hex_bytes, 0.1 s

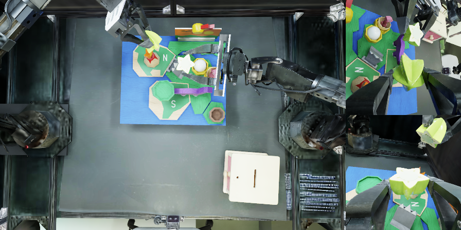R 22 614 168, -98 14 11, 7 -22 97, 45. L -70 567 219, 68 60 -42, 4 -60 -80, 35. Camera 861, -2 100 5, 100 2 0

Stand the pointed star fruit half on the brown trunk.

7DD7657AF89D84D7EDFFF7CA81D86C86577E802FFF
